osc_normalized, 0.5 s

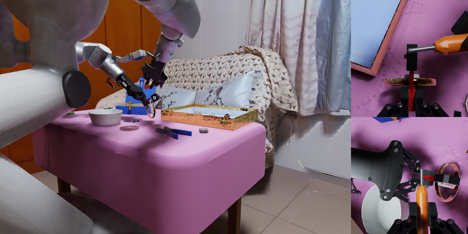R 242 -178 150, 49 58 -65, 21 -80 -56, 12. L 285 -133 83, 2 -75 -66, -100 -4 1, 7. Camera -518 -566 180, 92 35 -17, 36 -93 -1

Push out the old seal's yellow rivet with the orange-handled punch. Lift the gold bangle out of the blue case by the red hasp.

[0.060, -0.307, -0.150, -0.350, -0.138, 0.213, 1.00, 0.000, -0.001, 0.003, 0.000, 0.000, 0.000, 1.00]
